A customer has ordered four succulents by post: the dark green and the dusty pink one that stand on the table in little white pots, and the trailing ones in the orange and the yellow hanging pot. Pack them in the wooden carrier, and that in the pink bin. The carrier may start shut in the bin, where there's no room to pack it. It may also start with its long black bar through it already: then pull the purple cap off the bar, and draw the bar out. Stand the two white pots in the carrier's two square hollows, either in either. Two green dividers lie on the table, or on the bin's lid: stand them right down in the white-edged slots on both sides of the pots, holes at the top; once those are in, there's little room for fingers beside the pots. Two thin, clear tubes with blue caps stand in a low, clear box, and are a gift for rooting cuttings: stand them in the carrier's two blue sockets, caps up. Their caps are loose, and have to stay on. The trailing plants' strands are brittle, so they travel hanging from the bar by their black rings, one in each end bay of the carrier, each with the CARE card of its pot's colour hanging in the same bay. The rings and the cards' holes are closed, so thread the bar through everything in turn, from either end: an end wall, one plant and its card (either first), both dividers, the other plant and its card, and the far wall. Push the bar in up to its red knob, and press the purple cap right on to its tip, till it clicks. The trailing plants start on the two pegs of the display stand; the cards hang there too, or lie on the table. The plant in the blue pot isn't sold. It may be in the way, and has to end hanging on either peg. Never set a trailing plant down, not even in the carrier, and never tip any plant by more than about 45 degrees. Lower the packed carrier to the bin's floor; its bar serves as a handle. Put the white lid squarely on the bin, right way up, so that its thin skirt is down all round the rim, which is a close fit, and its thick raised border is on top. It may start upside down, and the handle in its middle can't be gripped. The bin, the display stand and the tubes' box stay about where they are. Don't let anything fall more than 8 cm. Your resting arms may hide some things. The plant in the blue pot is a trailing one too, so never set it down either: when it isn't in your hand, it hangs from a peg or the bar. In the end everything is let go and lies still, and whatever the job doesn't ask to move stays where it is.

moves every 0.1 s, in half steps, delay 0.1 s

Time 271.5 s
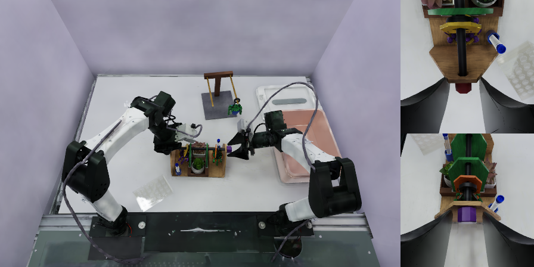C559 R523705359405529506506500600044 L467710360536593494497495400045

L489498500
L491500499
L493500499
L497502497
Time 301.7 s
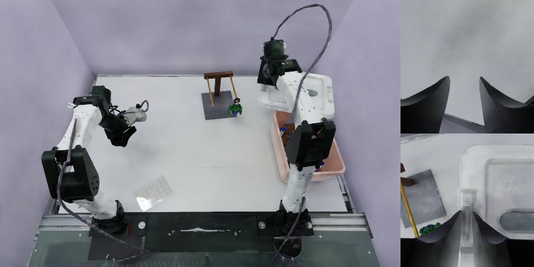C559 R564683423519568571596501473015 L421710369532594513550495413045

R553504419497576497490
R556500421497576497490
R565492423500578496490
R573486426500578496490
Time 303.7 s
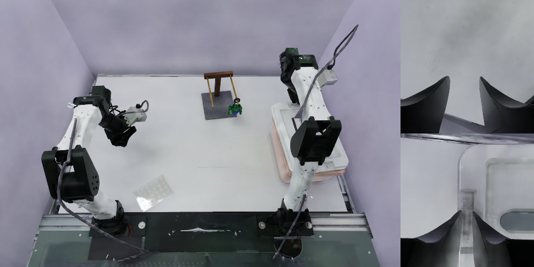C559 R598686399571569511508508401015 L421710369532594513550495413045

R520508474488514492490
R518512475486512493490
R518514475486510493490
R518514475486510493490
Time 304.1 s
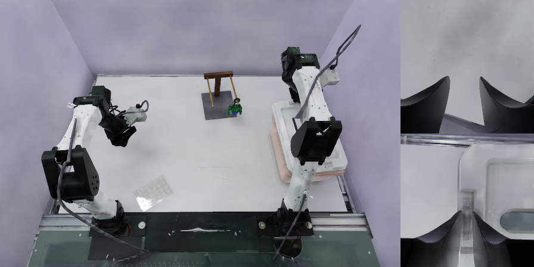C559 R598686399571569510506508401015 L421710369532594513550495413045

R517512478486508493490
R513508479489506494490
R508500484491502495490
R505494485494500496490
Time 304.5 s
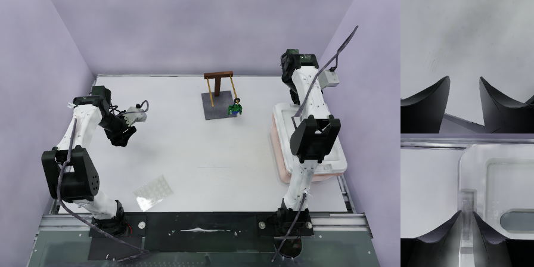C559 R600688397573568504501505400015 L421710369532594513550495413045

R502494488494498496490
R501494493
R500494496
R498496501
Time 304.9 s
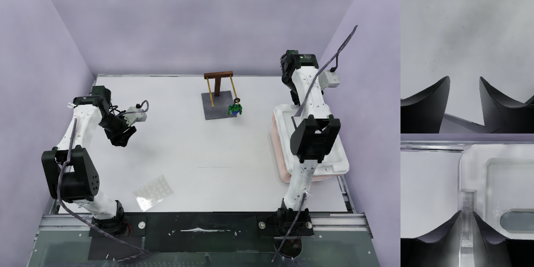C559 R600688396574567502501503400015 L421710369532594513550495413045

R498498501
hold
hold
hold
R498504501
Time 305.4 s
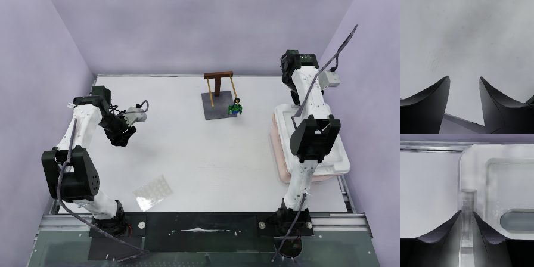C559 R601687396574567502501502400015 L421710369532594513550495413045

R499512503
R499516503
R500522500
R500518500
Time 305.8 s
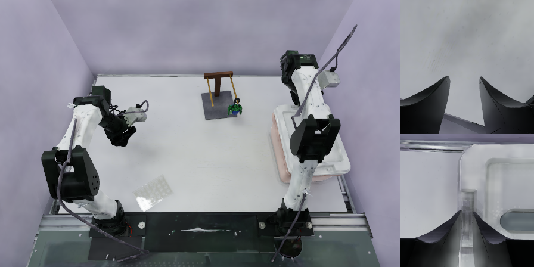C559 R601689396574567502502501400015 L421710369532594513550495413045

R500516500
R499508503
R498506505
R496500510507500501490
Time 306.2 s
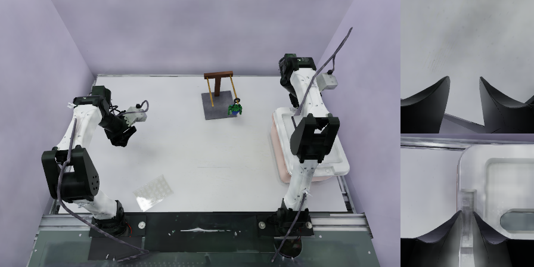C559 R601692396574567501502499400016 L421710369532594513550495413045

R498498510509502501490
R498498510509502501490
R499498509509502501490
R499498509509502501490
R499498509509502501490
R499498507507502501490
R499498507507502501490
R499498507507502501490
R498498505507502501490
R498498505
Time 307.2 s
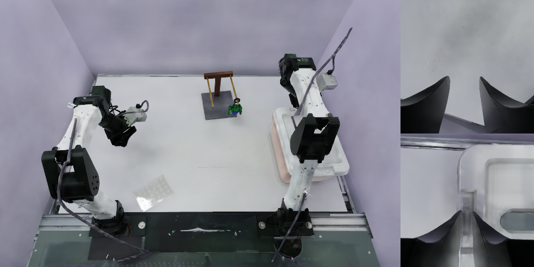C559 R601692396574567501502499400015 L421710369532594513550495413045

R498496505
R500498504
R500498504
R500498504
R498498505
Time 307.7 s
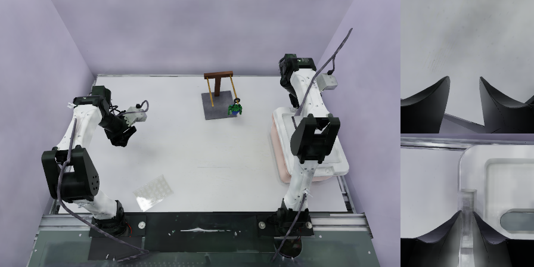C559 R601692396574567502502500400015 L421710369532594513550495413045

R497498503
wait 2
R499504503500500500490
R499508503
R497512503496500502490
R499516503
R499518503494500500490
R497522503492500501490
R497522503492500501490
R497522503492500501490
R499522503492500501490
R499522503492500501490
R498522501492500501490
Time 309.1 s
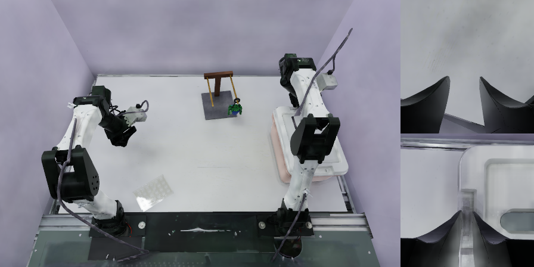C559 R601692397574567502502501400015 L421710369532594513550495413045

R497518499494500500490
R497510499
R498504494
R498504494
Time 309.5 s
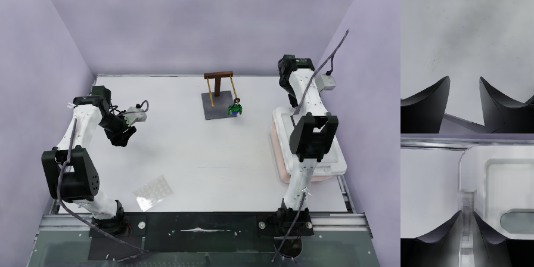C559 R601694397574567500501499400015 L421710369532594513550495413045

R498504494
R498504494
R498504494
R498504496
R498504496
R497504499
R497504499
R499504498
R499504498
R497504499
R497504499
R497504499
hold
R499504498
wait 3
R499502498498498501525
R499502498498500501525
R499500498500500500523
R504496498
R506494498
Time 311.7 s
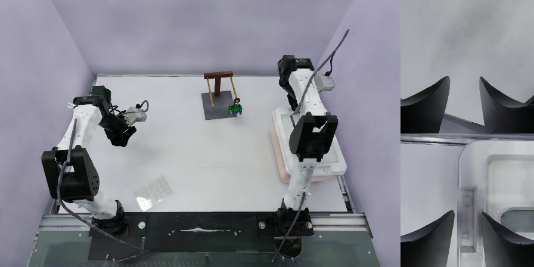C559 R600695397573569500502499400039 L421710369532594513550495413045

R506492500
R506492500
R506492498
R506494500
R506494500
R504494500
R502494499
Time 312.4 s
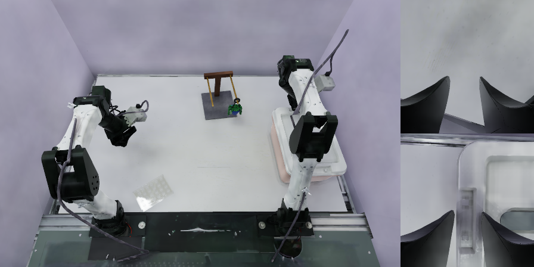C559 R600695397574568500502498400039 L421710369532594513550495413045

R502494499
R502494499
R500494500
R500494500
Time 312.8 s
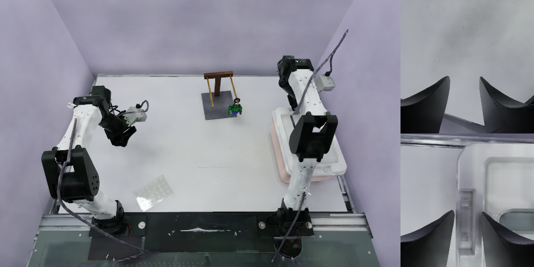C559 R600695397574567500502498400039 L421710369532594513550495413045

R500494500
R500494500
R500494500
R500494500
R500494500
R500494500
R500494500
R500494500
R500496500
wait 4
